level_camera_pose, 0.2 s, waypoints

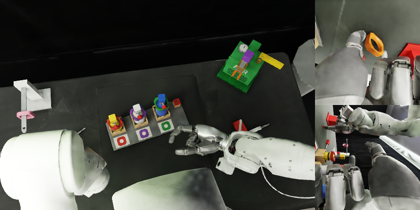R 55 855 165, -91 -1 -42, 35 -58 -74, 38, tips -54 -71 200, -51 -118 200, -27 -76 100, -7 -79 93, 14 -82 84. L -284 999 134, 0 100 0, -100 0 6, 59, tips -53 61 198, -51 131 199, -26 77 98, -6 78 94, 16 80 88. Camera 1028, 0 94 33, 100 0 0
R514714291409499458535442426038t500500500i500500500m500500500r500500500l500500500 L429750284500600500400500506059t500500500i500500500m500500500r500500500l500500500

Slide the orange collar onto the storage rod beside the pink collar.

R514714291409499458534442426040t500499500i500501500 L429751284500600500400500506020t504508499i503493499
